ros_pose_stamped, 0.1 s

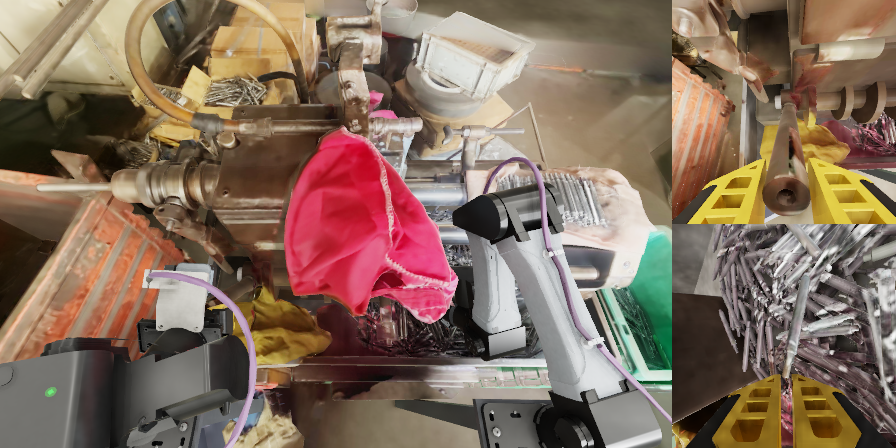R 266 -204 -219, 55 36 -75, -41 -67 -62, 4. L 149 191 82, 67 3 -74, -2 -100 -6, 26. Camera 48 1 539, 48 1 -88, 1 -100 -1
right_pose: {position: {x: 0.2657, y: -0.2039, z: -0.2194}, orientation: {x: -0.888, y: 0.299, z: -0.215, w: 0.277}}
right_gripper: {position: 0.0041}
left_pose: {position: {x: 0.1488, y: 0.1907, z: 0.0823}, orientation: {x: -0.933, y: 0.019, z: -0.359, w: 0.024}}
left_gripper: {position: 0.0258}

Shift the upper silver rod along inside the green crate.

right_pose: {position: {x: 0.2552, y: -0.1799, z: -0.2032}, orientation: {x: -0.884, y: 0.269, z: -0.156, w: 0.349}}
right_gripper: {position: 0.0000}
left_pose: {position: {x: 0.1490, y: 0.1906, z: 0.0820}, orientation: {x: -0.933, y: 0.018, z: -0.359, w: 0.023}}
left_gripper: {position: 0.0000}
